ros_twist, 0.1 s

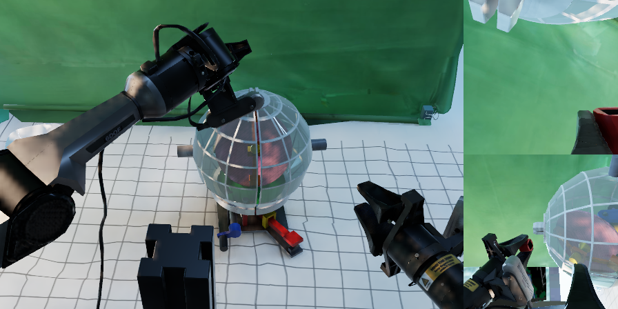R 286 -194 210, 87 50 0, 0 0 -100, 35. L 487 55 292, 82 13 -56, -34 89 -30, 26. Camera -228 -36 718, 76 5 -64, 6 -100 0

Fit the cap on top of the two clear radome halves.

right_twist: {linear: {x: -0.003, y: 0.005, z: 0.003}, angular: {x: 0.00, y: 0.00, z: 0.00}}
right_gripper: {position: 0.035}
left_twist: {linear: {x: -0.051, y: -0.162, z: 0.044}, angular: {x: 0.65, y: -0.33, z: -0.41}}
left_gripper: {position: 0.016}
